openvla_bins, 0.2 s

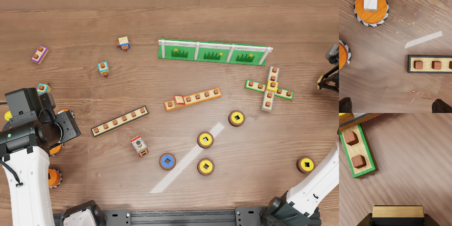R 479 -99 888, -48 8 88, 59 -70 39, 31. L -280 43 767, -3 -5 100, 90 -44 1, 58. Camera 903, 0 -33 -94

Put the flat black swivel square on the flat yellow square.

112 126 128 111 145 112 0 128 128 128 128 128 128 158
